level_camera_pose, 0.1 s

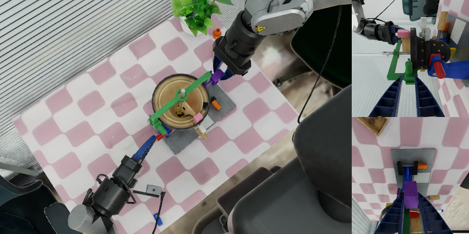R 128 935 373, -22 96 -16, 64 1 -77, 24. L -70 946 176, 56 -1 83, 0 100 1, 23. Camera 1120, 0 97 25, 100 0 0
R532734343478596484564501423024 L482736294556499583500600501023

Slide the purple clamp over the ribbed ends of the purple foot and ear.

R531734344478596483564501423000 L482736294557499582500600501022
